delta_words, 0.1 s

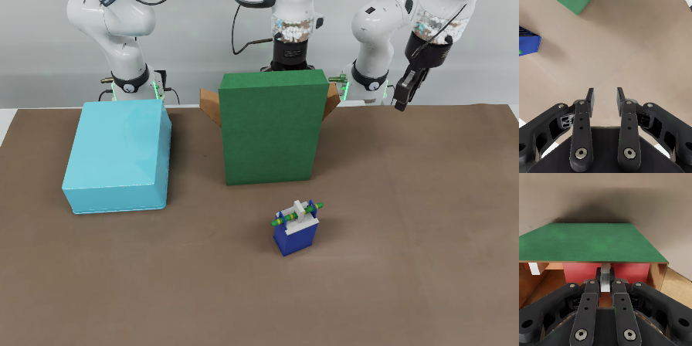R 78 664 714, 0 99 -12, 100 1 9, 13. L 322 571 612, 0 100 0, 62 0 78, 34. Camera 889, 2 81 59, 100 -2 0

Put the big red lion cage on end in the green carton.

R right 4 down 13 near 1 tipnear 2 cw 1 tipright 1 close 13 L right 0 open 1
